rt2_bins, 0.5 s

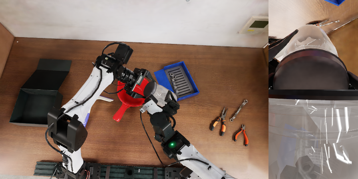R 320 -119 194, 95 -8 -30, 20 -58 79, 80. L 341 -53 237, -17 -80 -57, 83 -43 36, 76. Camera 59 0 901, 38 1 -92, 5 -100 1

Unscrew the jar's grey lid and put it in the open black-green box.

0 128 128 128 128 129 129 152 132 143 135 128 130 127 160
